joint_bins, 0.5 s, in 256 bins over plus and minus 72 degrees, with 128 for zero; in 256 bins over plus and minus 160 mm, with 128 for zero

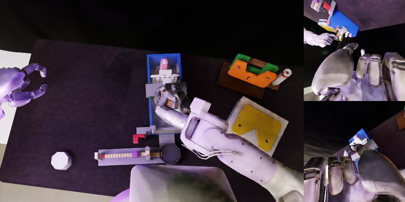R joints 53 -39 26 114 129 -5 31, 478 19 221, 98 14 -17, 14 -99 -1, 16, tips -54 -83 193, -48 -103 193, -28 -77 100, -9 -79 93, 10 -87 83. L joints 142 -102 -51 99 -85 7 17, 445 394 285, 34 -51 -79, 94 22 26, 22, tips -48 80 195, -46 109 195, -23 75 103, -3 77 97, 16 85 87. Camera 180 48 1045, 29 2 -96, 8 -100 0

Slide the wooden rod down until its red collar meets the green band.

127 128 126 126 126 128 125 24 128 128 128 128 128 128 128 128 128 128 128 128 128 128 128 128 128 128 128 128 128 128 65 128 128 128 128 128 128 128 128 128 128 128 128 128 128 128
